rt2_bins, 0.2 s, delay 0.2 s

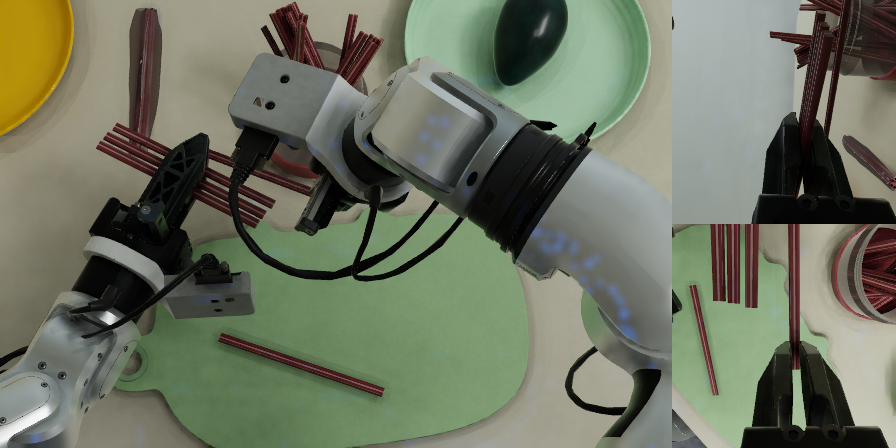R 330 -3 100, 11 33 -94, 91 -42 -4, 5. L 362 89 104, 90 -45 -1, -1 1 -100, 3. Camera 26 -20 833, 36 2 -93, 0 -100 -2

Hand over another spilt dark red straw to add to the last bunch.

0 125 138 130 129 129 129 255 128 128 128 128 128 128 255
